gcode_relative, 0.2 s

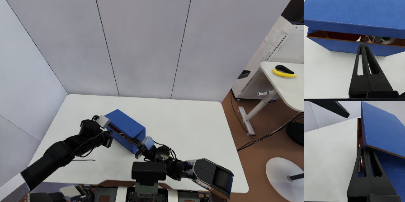R 234 89 193, 55 84 2, 84 -54 -6, 2. L 253 188 217, 68 -34 -65, -46 -89 0, 0. Camera -45 -3 853, 62 1 -78, 5 -100 3

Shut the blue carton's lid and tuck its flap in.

T1 G91 G1 X-0.3 Y0.5 Z-4.9 A-1.5 B-2.5 C0.0 S0.0
T2 G91 G1 X13.9 Y-9.8 Z-4.1
